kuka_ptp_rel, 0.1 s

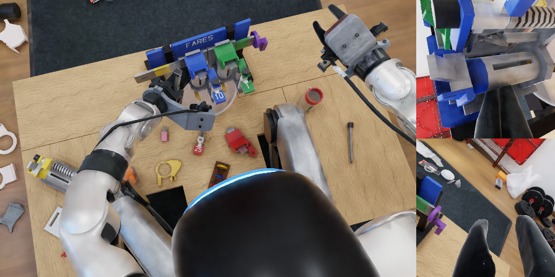R joints -2 -66 -16 -25 40 24 -1, 331 -271 466, 96 6 -29, 21 -81 54, 24. L joints -81 37 -81 38 16 -17 -2, 393 -32 332, 53 -72 -44, -30 33 -90, 0. Camera 118 34 942, 21 -9 -97, -38 -92 0

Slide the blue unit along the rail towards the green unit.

R: GRIP(24.1)
L: PTP_REL {A1 0.02, A2 -0.26, A3 -0.06, A4 -0.32, A5 0.19, A6 0.63, A7 0.13}
